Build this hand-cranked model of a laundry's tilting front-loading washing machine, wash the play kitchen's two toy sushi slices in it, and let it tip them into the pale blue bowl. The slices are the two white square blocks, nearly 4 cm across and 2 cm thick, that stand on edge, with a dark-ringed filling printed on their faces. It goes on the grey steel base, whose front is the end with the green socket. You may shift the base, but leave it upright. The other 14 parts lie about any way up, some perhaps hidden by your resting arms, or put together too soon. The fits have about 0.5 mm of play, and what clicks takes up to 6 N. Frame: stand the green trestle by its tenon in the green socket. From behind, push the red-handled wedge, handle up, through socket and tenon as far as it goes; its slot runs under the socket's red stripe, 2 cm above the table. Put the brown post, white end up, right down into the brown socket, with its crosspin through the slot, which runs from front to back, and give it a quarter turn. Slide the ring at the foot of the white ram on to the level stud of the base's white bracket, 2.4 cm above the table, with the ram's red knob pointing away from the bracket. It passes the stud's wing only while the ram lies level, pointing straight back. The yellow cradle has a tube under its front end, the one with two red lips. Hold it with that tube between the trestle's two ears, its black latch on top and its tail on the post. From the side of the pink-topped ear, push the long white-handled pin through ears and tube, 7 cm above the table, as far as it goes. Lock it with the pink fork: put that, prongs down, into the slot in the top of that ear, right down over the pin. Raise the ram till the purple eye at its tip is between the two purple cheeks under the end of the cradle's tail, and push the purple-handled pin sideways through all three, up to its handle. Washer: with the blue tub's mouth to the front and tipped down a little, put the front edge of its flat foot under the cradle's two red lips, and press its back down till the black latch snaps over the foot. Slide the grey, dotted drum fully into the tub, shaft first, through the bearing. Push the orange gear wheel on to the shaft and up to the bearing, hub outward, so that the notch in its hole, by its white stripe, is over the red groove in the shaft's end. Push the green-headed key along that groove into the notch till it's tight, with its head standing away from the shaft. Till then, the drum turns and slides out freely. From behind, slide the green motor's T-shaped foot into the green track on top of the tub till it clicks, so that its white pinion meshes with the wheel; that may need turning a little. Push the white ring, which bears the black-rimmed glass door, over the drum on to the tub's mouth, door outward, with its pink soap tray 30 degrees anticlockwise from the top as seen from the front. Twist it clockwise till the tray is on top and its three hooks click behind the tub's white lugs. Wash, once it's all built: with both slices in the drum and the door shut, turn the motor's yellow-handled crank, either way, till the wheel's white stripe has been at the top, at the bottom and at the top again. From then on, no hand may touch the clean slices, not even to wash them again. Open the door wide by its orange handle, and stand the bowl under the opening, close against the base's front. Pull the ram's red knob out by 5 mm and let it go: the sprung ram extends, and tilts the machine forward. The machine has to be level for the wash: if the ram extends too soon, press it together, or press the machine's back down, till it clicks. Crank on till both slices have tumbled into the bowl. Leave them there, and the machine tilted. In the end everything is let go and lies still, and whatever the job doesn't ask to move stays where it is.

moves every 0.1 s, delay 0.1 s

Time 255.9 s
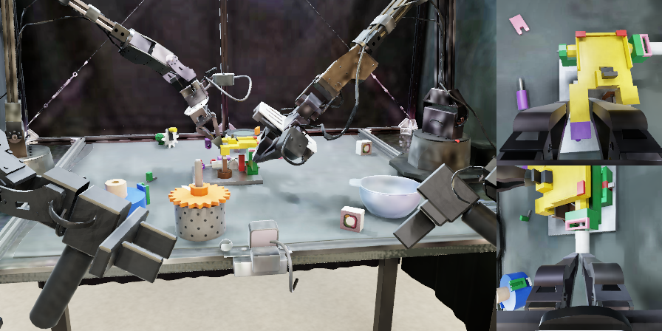C517 R504579495438574525578562508000 L484581524554584501490505599016

R501500503
R501501503
R501500503
R500500502
R500500502
R501501503
R501501503
R500500502
R500500503
R501501503
R501501503
R501502504 L500500500500500500515
R501503506501500499500 L500499501500500500515
R500500506 L499500500500500500513
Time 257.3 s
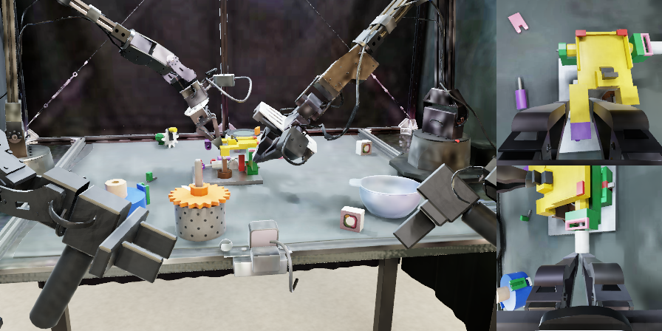C517 R504579495438574525578562508000 L484581524554584500490506599023

R500498507500501500500
R500499508
R500501508
R499501508
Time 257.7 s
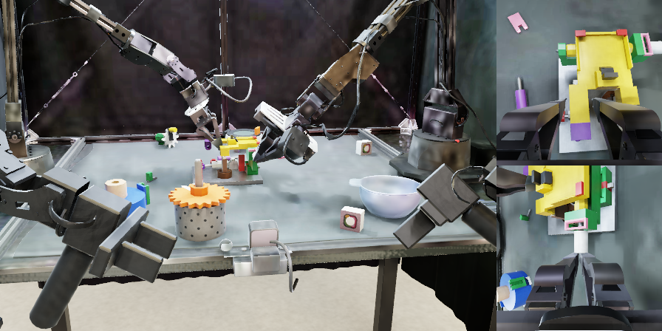C517 R505579495438574525578562509000 L484582524554584500490506599030

R499501508
R499501507
R500501508
R499501508
R499501508
R499501508
R499501508
R499501508
R499501507
R499500507
R500502507
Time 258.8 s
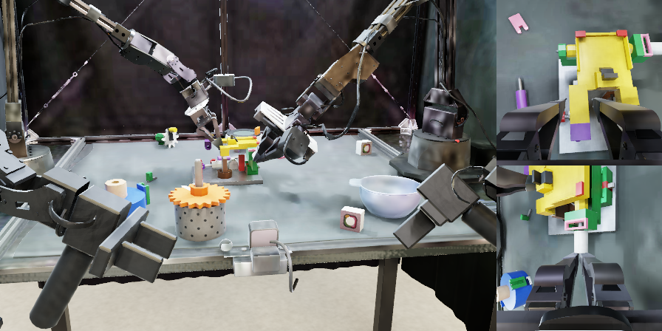C517 R504579495438574525578562509000 L484581524554584501490506599030

R500501505
R500501504
R500501503
R500501503
R500501503
R500501503
R500500503
R500501502
R500501502
R500501502
R500501502
R500500502
R504498491501499499528 L501500500500500500516
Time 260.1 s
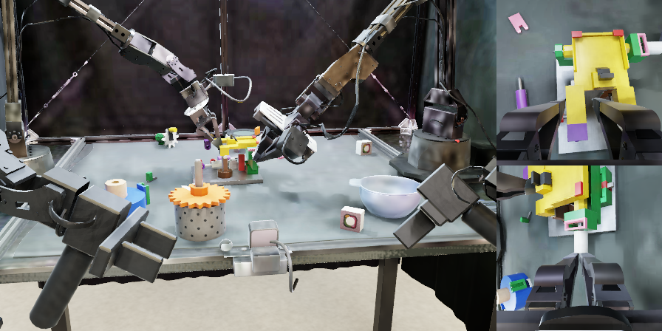C517 R504579496438574525578562508000 L484581524554584501490506599030

R509496480501498499528 L500500500500500500516
R521491476500498500520 L501499501500500500509
R531486469499495500500
R534485466498494500500
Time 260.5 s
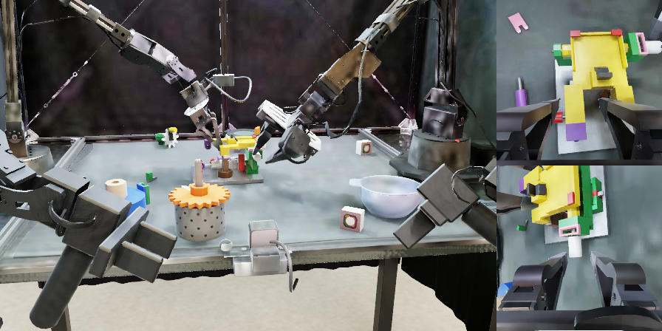C517 R508578497440575530579561505027 L484581524554584500490506599046

R535484477496500498500
R535483491495506497500
R524488492496504498500
R517490493495505497500
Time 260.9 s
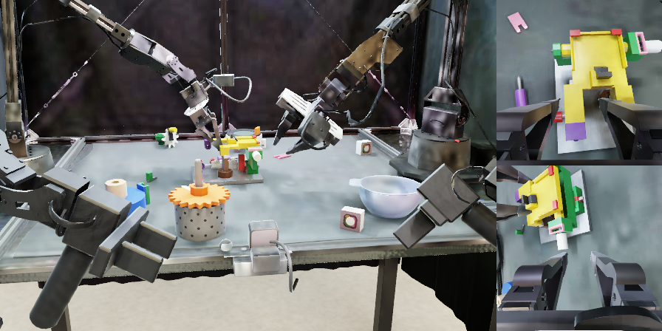C517 R519572497444577532580560496027 L484581524554584500490506599046

R513489497494508496500
R513487502492512495500
R510486504491513495500
R510487504491513496500
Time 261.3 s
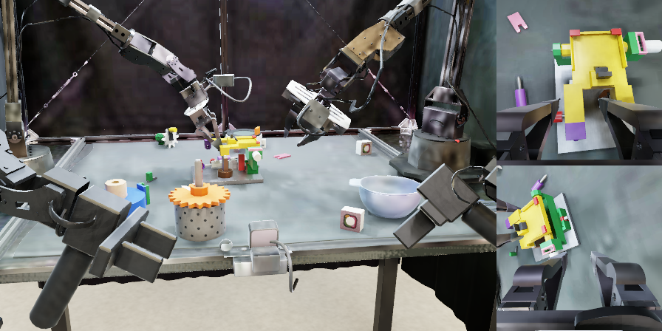C517 R525569503455582536582554479027 L484581524554584500490506599046

R509487503491513496500
R509486503491513496500
R508487503490512496500
R507487502490512496500
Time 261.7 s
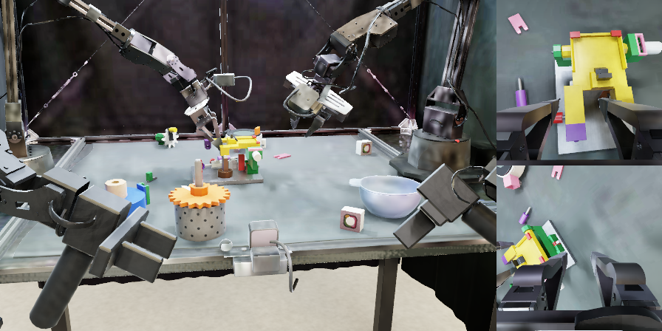C517 R530566510470588537577545455027 L484581524554584500490506599046

R506487503490512496500
R506487503489512496500
R505487502489512497500
R505487503489512497500
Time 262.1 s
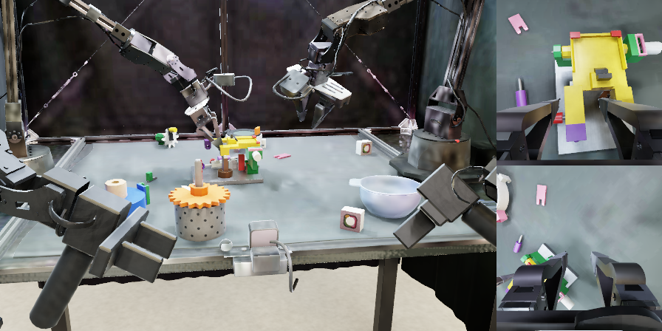C517 R534563517484593532568534435027 L484581524554584500490506599046

R504488502489511497500
R504488503489511497500
R503488503488511498500
R502488503488512498500
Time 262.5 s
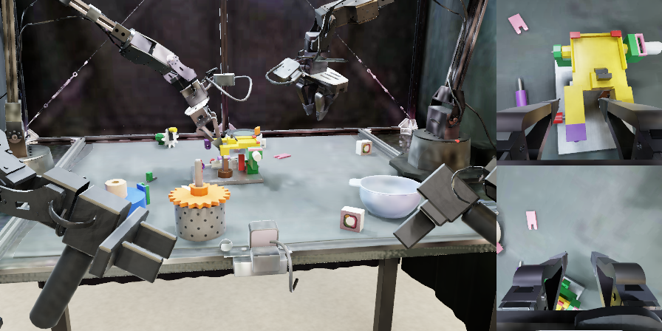C517 R538560524496597523553521418027 L484581524554584500490506599046

R501488503488512499500
R501489504488511499500
R501491504488510498500
R501490504488510499500
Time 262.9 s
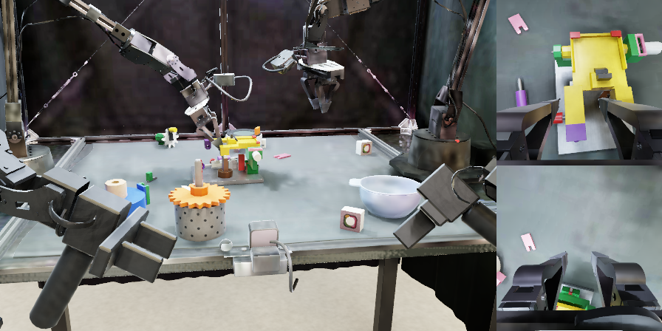C517 R542557529505599509535507406027 L484581524554584500490506599046

R500489504487511499500
R500489505487511500500
R499489505487510501500
R499490505487510501500 L494489500
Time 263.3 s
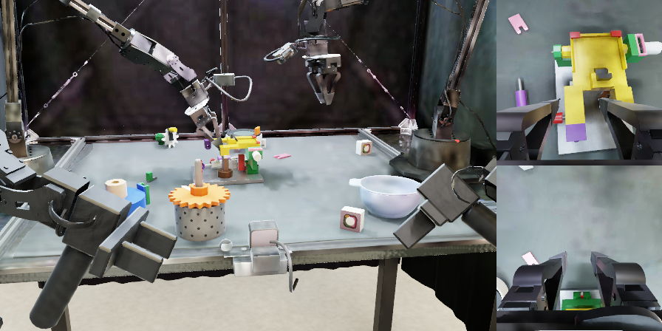C517 R546554535508599493514492401027 L484581524554584500490506599046

R498490506486510501500 L489477501
R498490506487509502500 L491468512500497501500
R497490505488508502500 L496466525499494502500
R495492501491504503500 L499473527499494502500
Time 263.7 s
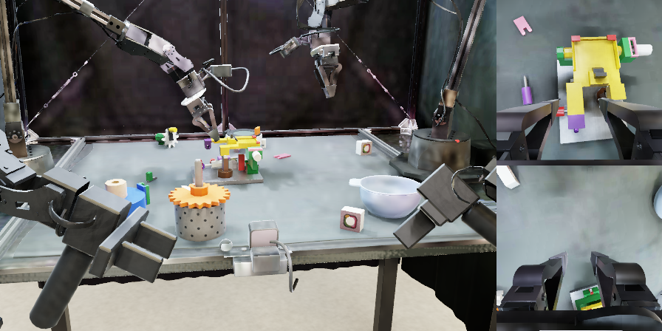C517 R550551540506597476495477403027 L482575525552585500489507599046

R494493501491504503500 L504479531499493503500
R494493502491504503500 L509482533499491504500
R494492503491504503500 L510487532499492504500
R495492504490505504500 L517500528500491504500
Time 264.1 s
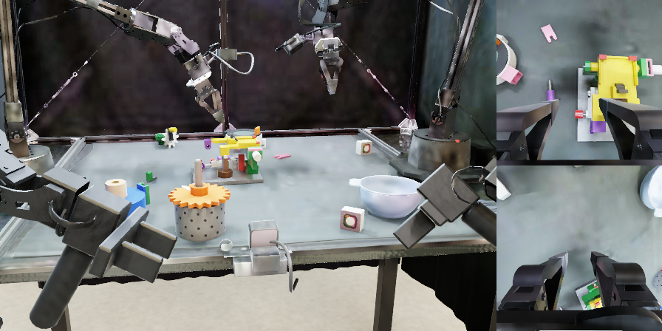C517 R552549544502594465483466408027 L484567536549587503480508598046

R495492505489506505500 L526512523500490504500
R494493503492504505500 L523514516500492504500
R493495505491504505500 L525515512500492503500
R493495506489505505500 L529518511501491502500
